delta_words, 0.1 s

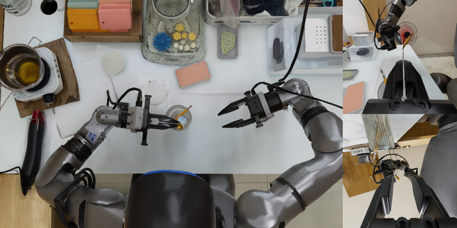R 104 725 39, -90 27 -33, 29 -18 -94, 27. L -14 723 29, 99 1 -10, -10 0 -99, 1. Camera 878, -3 100 7, 100 3 0

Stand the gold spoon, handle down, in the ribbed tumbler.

R right 0 open 1 L left 2 down 41 near 1 tipleft 1 close 1
